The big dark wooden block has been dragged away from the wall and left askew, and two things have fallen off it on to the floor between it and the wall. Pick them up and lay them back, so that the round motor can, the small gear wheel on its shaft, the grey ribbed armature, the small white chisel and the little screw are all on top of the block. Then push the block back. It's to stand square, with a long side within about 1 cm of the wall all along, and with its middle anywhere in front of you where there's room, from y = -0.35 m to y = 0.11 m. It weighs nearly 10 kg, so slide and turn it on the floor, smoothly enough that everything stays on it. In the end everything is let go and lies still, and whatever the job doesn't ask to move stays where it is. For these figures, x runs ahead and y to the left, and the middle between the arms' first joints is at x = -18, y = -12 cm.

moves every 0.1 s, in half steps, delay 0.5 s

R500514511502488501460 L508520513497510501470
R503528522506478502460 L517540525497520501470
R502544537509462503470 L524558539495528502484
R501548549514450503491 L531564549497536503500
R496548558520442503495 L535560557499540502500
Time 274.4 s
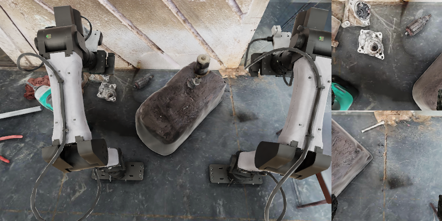C562 R580635359500588548600501498094 L444636362501589546600501496094

R494548564522436504500 L535558557502542501500
R493550566521434506500 L537558556504542501500
R493546566524434504500 L539558557504542501500
R492548563523434506500 L540558555502542501500
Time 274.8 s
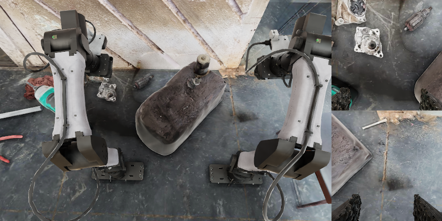C562 R582641361496588547600502506049 L445643364503591541599501490065

R490548558523434506500 L539558557502542501500
R491548556523434506500 L538562554500542500500
R489550554523434508500 L539564550500544500500
R490550552523436508500 L541564551500544500500
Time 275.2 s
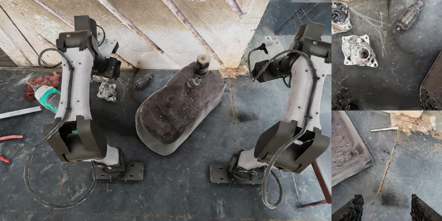C562 R583651368482586548595503531046 L449654371509593537596502473065

R492544552524436509500 L542564549501544498500
R490540558526438509500 L543564547499544497500
R487538561526438509500 L541564546499542497500
R483522541522454510500 L533544533501532498500
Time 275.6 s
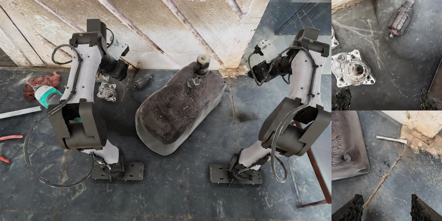C562 R584663378464582545580502560046 L454666379514594532589503454065

R478526539517456512500 L532536530501530498500
R470530536514458514500 L531530532503530497500
R469532540511460517500 L531532532501530496500
R457546531504460518500 L530530534501528496500
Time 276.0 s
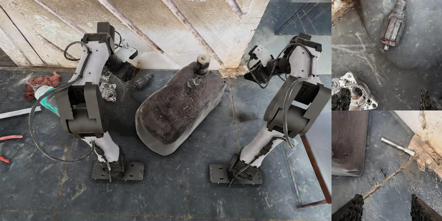C562 R584674386451578538560499580046 L458677386518595526578502438065

R453540526501462520500 L529518532503524497500
R456532522501466520500 L527512531504522495500
R457524514500472519500 L525510526502520494500
R463514502498478518500 L520506520502516494500
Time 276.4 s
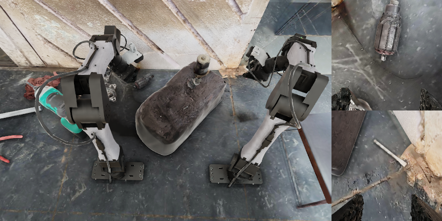C562 R586680393445576535546493588046 L460683389520596522571501430065

R463508497495482520500 L519500513502512494500
R465504498495484520500 L518496509502510494500
R465506498493486519500 L518494509502508494500
R464506493491488518500 L518494509502506494500
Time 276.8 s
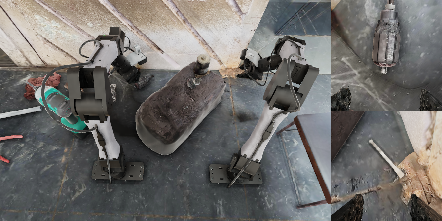C562 R583690400439574527531491595046 L462688392521596519565501424065

R465506492491488518500 L516494508502506494500
R467504492491488518500 L513496505501506496500
R468504495491488518500 L508498503
R467502490491492520500 L504500501
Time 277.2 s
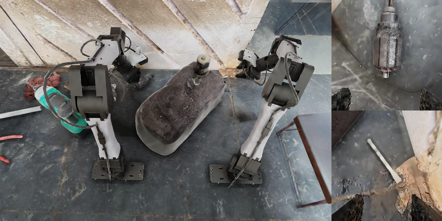C562 R582693402436573524524489597046 L463689393521596518562501422065

R467498486489494519500
R468494482489496519500
R470492483489496517500
R470492483489496517500
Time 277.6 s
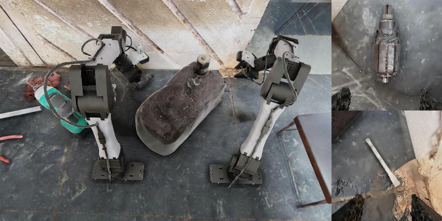C562 R581696404435573521519489598046 L465689395524595519560501420065

R472492484489496517500
R474494484490498516500
R482494485492498512500
R488494487493500508500
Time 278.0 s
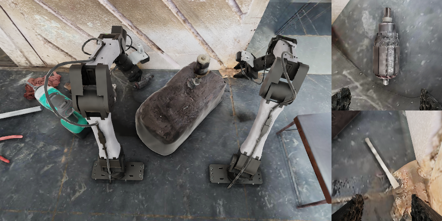C562 R581696405434572520518489598046 L465689395524595519559501420065

R494498492494500504500
R499500496
hold
hold
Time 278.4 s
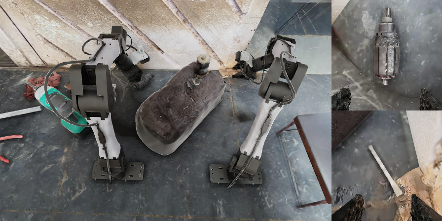C562 R578696404430569518517492598046 L465689395524595519559501420065

hold
hold
R487522508 L509522505
R472544513 L519544513
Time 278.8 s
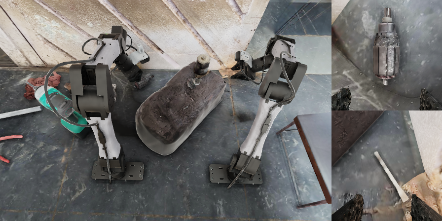C562 R577695402428567515517495598046 L465689395524595519559501420065

R462562518 L524564515498500499500
R457570519 L524578517
R465564521 L513578511
R474554520500506500500 L507574509
R485542518502508501500 L503556510503494499500
R493536514502508501500 L501544509503494499500
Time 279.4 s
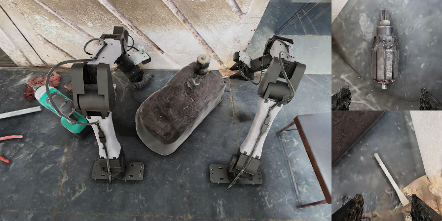C562 R573699403428568514514495599046 L468692396525595518557501418065

R497534509500506500500 L500536506
R497532508 L501536503
R496528505 L501532496
R496522505 L500526494
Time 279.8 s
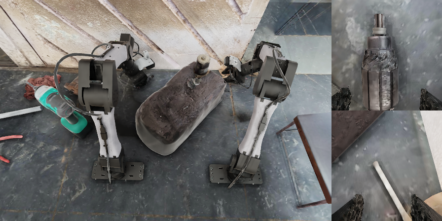C562 R568705404428568513513496599046 L470701397525595516557499418065

R497516503500504500474 L498520493498494499481
R499514502500506500474 L498516493498494499481
R499514502500506500486 L499518491497494501490
R499512502 L497518490
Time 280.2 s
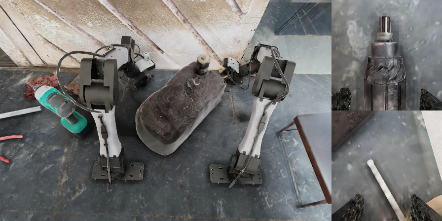C562 R567709405428568514514495599046 L470705399525595518557501418065

R503510499 L498514493
R505510498498502495500 L496506499
R508508496498500493479 L496504499499498502460
R510508497497500490479 L496504499499500502460
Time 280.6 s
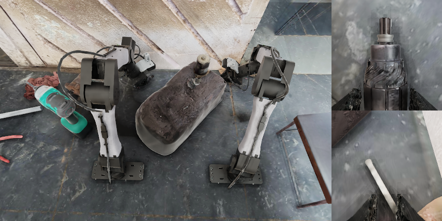C562 R567710406427567515515495599021 L470706399525595519558501418046

R509508493496500492493 L498502495497500501460
R509508493496500492500 L498504495497500501460
R508506494496498492500 L497502497497500501460
R508506494496498492500 L498504495
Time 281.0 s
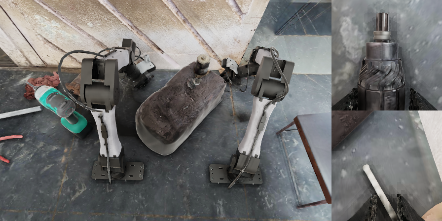C562 R566710406425565516517495598014 L470707398525595518559500419043

R510482489496498492496 L498478495
R514460486498500493496 L499454496
R518438479498500495496 L498434499
R518418474 L499414502
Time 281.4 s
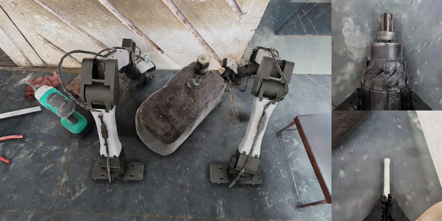C562 R566710406426565517517495598005 L470707399525595519559500419040

R509424482 L504416512507502498490
R505428493508500507496 L507424522512502496490
R497436503511498510496 L507434522515502495490
R494440506512498513496 L507436522515502495490
R492440510514498514496 L508436526517502495490
R493440513517500512496 L507436528519502494490
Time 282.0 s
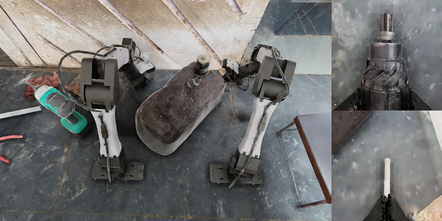C562 R568709403431571512516499599005 L469705395523597512560496420040

R494442517517500512496 L508440526519502494490
R491448518515500512496 L508450520515502495490
R490462516510500512496 L507462515510500495490
R488484509504502512496 L506482508506500496490
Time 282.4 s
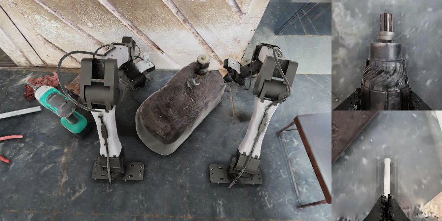C562 R569707401432572510516502599005 L469704395522597511560495420040

R491496501501502509496 L504498499
R496502501 L503506497
R498506499 L501506496
R499508497 L501506496
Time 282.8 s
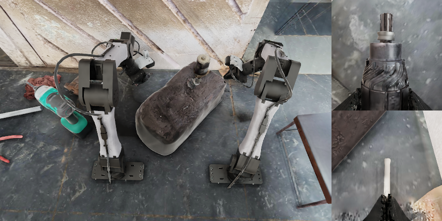C562 R570701402431571513515496599005 L469698398523596516560500420040

R501508498 L501506498
R501508498 L499506497
R501508498 L499506497
R501506498 L499506497
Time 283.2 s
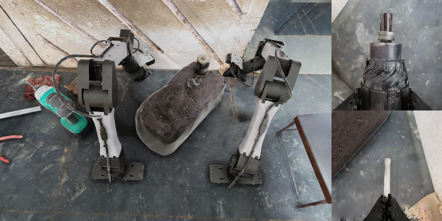C562 R568699403428568515516495599005 L470696398524595518559500419040

R502504501 L501506498
R502502505
R502500505
R502500505
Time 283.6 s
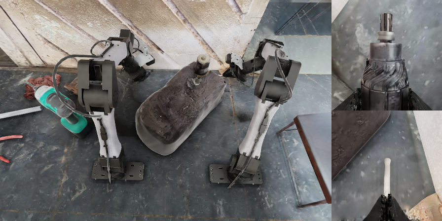C562 R568699403428567515516496599005 L470696398525595518559500419040

hold
hold
hold
hold
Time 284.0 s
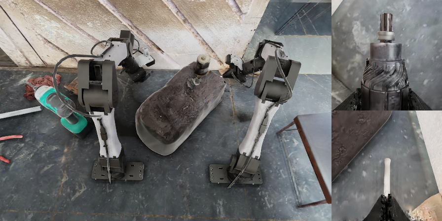C562 R568700402427567514516496599005 L470697398524595517559499419040

hold
hold
hold
L509476486
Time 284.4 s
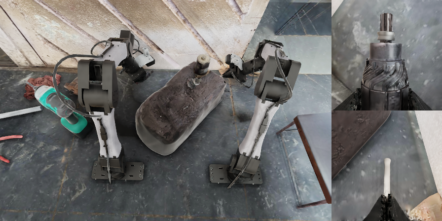C562 R568700403428567515516496599005 L470697398525595517559499419040

L520450475
L521444471
L522430461
L522426457
L522422451493498502490
L517434464495498502490
R509476486500502500496 L524412458
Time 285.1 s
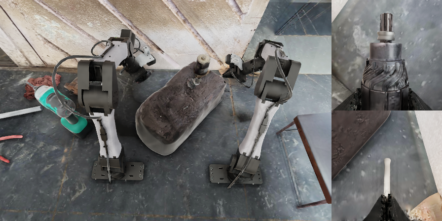C562 R568700403428567515516496599005 L472694397525595519559501419040

R518452474498504499496 L532396448497494503490
R527426461498508499496 L549390422496490505490
R529408449498508499496 L560392405495488507490
R520416444496506501496 L553426400492484510490
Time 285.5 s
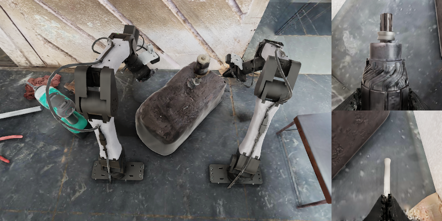C562 R568700403428567515516495599005 L477684392526595518558500418040

R510438442490504503496 L541458410490478511490
R504458442488502504496 L528482423491474514490
R499478451485500505496 L509496450493476514490
R495476447488500504496 L510502448493476514490
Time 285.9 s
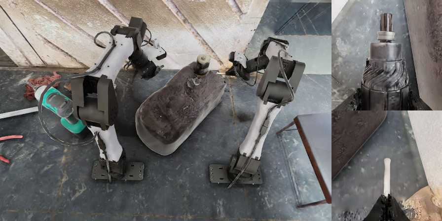C562 R572693402429568519520493598005 L485671384527594519557500418040

R491468443490502503496 L516502444493476514490
R490458439492502504496 L524504434494476517490
R491466448493502502496 L516502448495482513490
R483466441492504504496 L506516460497480514490
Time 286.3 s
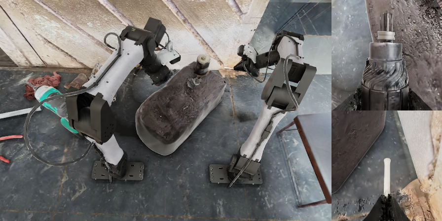C562 R576681398430568524524491597005 L497662370526595518559499420040

R471470426490508505496 L501532467499478515490
R472478435487506506496 L495532479499482515490
R467474437492510504496 L498530495502486511490
R459478436492512504496 L494528517508488507490
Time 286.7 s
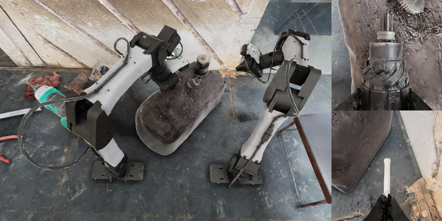C562 R576675393431568525526491596005 L504661359523596516563498423040

R463494444490510505496 L490524522509490505490
R459486449494510504496 L488520521511492506490
R454488452497510503496 L490512522511494506490
R456500457494508504496 L492506523511494504490
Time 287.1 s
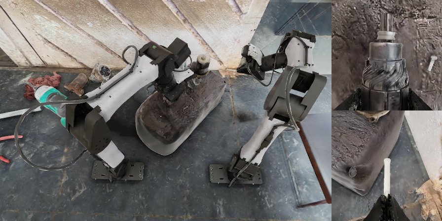C562 R573668385432568527529492595005 L506665351518598512567497426040

R450492455497508503496 L490502522511494506490
R449490452499510504496 L488500521509494505490
R457500459496508505496 L489500519508494507490
R452492455497508503496 L489500519508494507520
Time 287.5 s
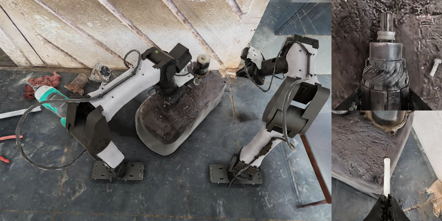C562 R568664375433568530536495593005 L506669351518598512569497427040

R450494455497510503496 L489500519508496507520
R455502460494508504496 L489500517508496507519
R451500459497510503496 L488504509504496508500
R448502460495512502496 L490508505499498508500
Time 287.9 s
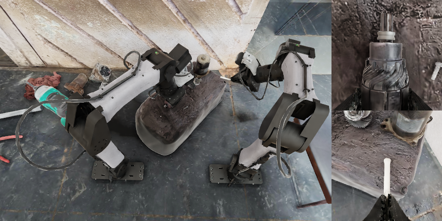C562 R561661366434568533540495592005 L507670351518597513569497427040

R456510467493510502496 L493508502498498506500
R453506470496512501496 L493478495
R450510474496514501496 L492448493
R455516477495512502496 L491444490
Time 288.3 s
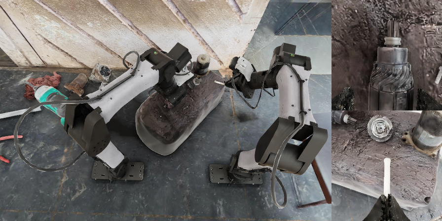C562 R554657360435567536544495590005 L506669353517597518570501428059

R452512481497514501496 L462462480487508500460
R450512486497516501496 L430486469480516497460
R453516489498512499496 L427494467478518496460
R449514494500516500496 L432494459483526488480
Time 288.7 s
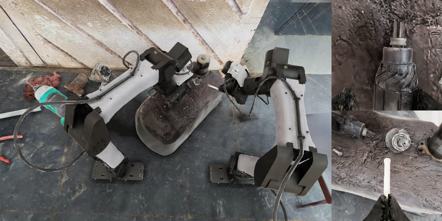C562 R546656353435567537546496589005 L506666354517597520570502429059

R442514501500520500496 L441506451483532481493
R454516505500518500496 L459516455484528486500
R454512511504522501496 L464516459487526483500
R450512516506526500496 L467516461491528478500
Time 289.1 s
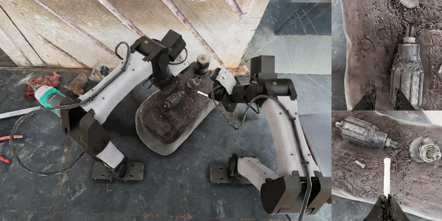C562 R536656346435567536548499588005 L500658357519596521572501430014

R428516506506522500496 L455518460494524475500
R423512508508524503496 L453512466499522472500
R449504524509526503496 L481506470500524477500
R446504525509528503496 L489508471500524477500
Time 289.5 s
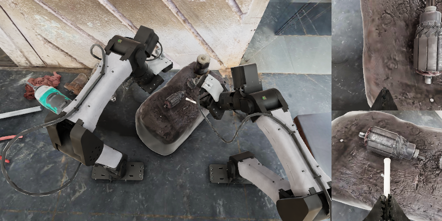C562 R527657341436568536549501587005 L489656355526595518568496427000

R436508524509528503496 L489512471501522475500
R442508520509522503496 L491512471499516478500
R438506520511524504496 L484512469505514474500
R433506521511528506496 L479514465509516469500
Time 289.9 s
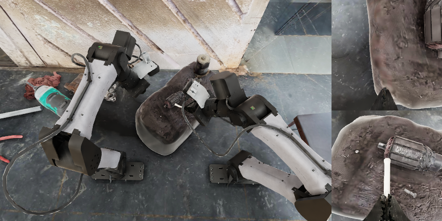C562 R515659335437569536551502586005 L479658353533593518565491425000

R439502516511522506496 L482516468506512472500
R448510526512520508496 L481520464511510468500
R457514538514520509496 L481526457515508463500
R461514537514516509496 L481526459515506465500
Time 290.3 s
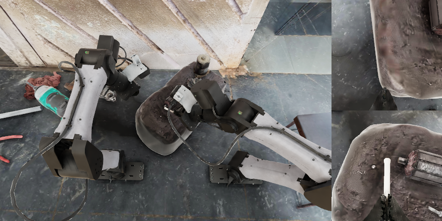C562 R507661333440570539555501583005 L474659351540590519562489422000

R466528530511510506496 L491532461520506461500
R475530529511508506496 L500542460524504456500
R478522526511506506496 L507538464521504459500
R481520523511506506496 L524536475527508459500
